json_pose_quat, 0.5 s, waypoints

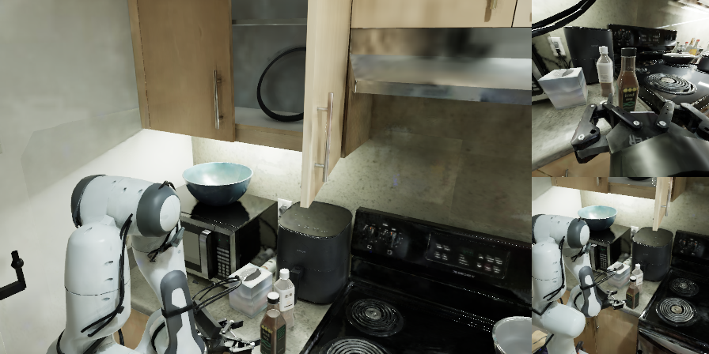R 440 -79 128, 88 -45 -17, -45 -89 0, 89. Camera -381 -558 965, 83 44 -35, 46 -89 0
{"arm": {"position": [0.440, -0.079, 0.128], "rotation": [0.149, 0.744, -0.180, 0.626], "gripper": 0.089}}

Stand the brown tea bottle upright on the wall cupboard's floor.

{"arm": {"position": [0.506, -0.110, 0.096], "rotation": [0.150, 0.746, -0.179, 0.624]}}
